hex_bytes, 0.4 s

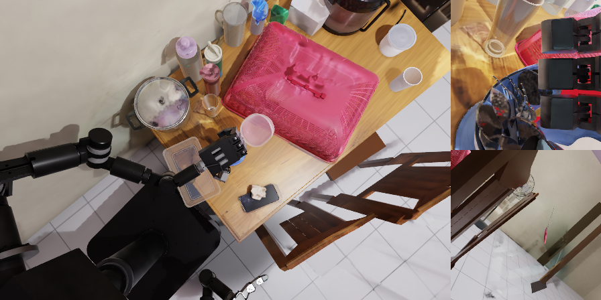R 182 1101 -402, 65 36 67, -71 -1 70, 114, tips -112 -40 144, -161 -174 131, -136 -195 131, -110 -215 123. L 17 1116 137, -11 93 35, 36 -29 89, 13, tips -112 73 124, -89 88 120, -66 106 119, -44 125 113. Camera 1286, 0 99 12, 100 0 0

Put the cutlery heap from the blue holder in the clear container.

8008008008008008000008008008008008008008008008008008008008317F680D8268207EAE32800800800800800800800800800800800800
